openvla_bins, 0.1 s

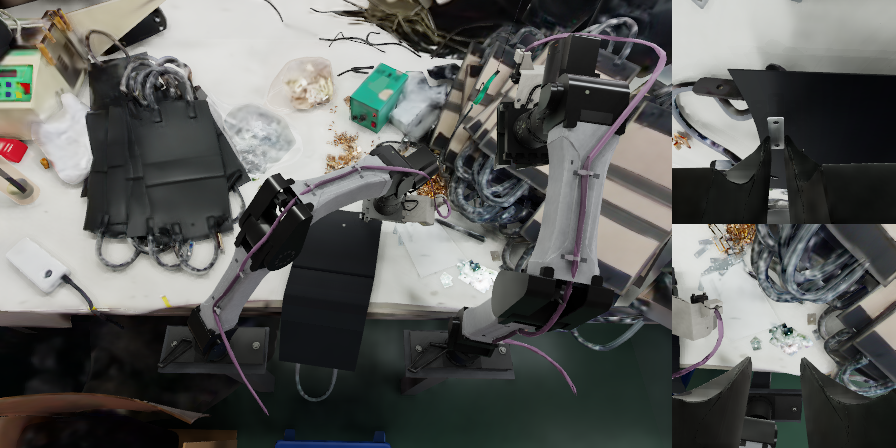R 309 -113 729, 2 -1 100, 100 1 -2, 36. L 75 -21 961, 2 31 95, -12 94 -31, 9. Camera 913, -1 -46 -89

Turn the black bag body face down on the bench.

128 128 128 128 127 129 106 126 131 129 128 128 130 18
